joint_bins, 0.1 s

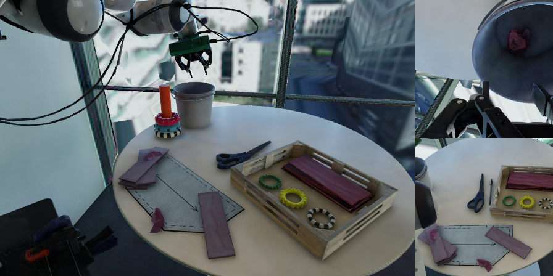R joints 19 58 13 -52 -17 131 -17, 800 379 208, 36 12 -92, -73 65 -21, 53. Camera 202 -431 463, 54 69 -47, 78 -62 -1

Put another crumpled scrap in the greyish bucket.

125 120 128 114 130 131 131 153
